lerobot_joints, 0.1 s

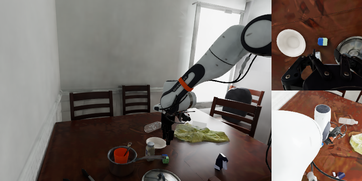R joints -21 16 2 -128 0 146 -64, 523 -185 133, -1 -3 -100, -71 70 -2, 60. Camera 182 570 602, 59 -77 -22, -79 -62 5
{"j1.pos": -20.7, "j2.pos": 16.0, "j3.pos": 1.9, "j4.pos": -127.7, "j5.pos": -0.2, "j6.pos": 145.9, "j7.pos": -63.6, "grip.pos": 68}

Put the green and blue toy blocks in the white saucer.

{"j1.pos": -22.3, "j2.pos": 18.0, "j3.pos": 2.7, "j4.pos": -127.7, "j5.pos": 2.4, "j6.pos": 147.2, "j7.pos": -66.6, "grip.pos": 68}
